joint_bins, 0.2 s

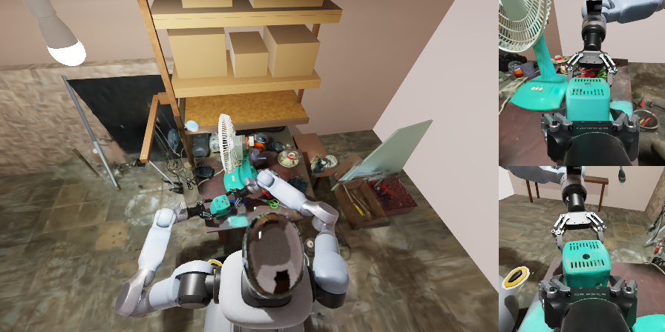R joints 1 74 -41 65 25 -9 -62, 480 174 100, -20 78 -60, 95 30 7, 86. L joints 65 -41 -30 -94 -25 5 60, 459 223 102, 42 -80 -42, -90 -43 -8, 87. Camera -117 61 1216, 62 -2 -78, -1 -100 2

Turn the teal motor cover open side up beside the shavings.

117 103 136 166 124 134 150 195 138 131 120 107 137 119 118 197
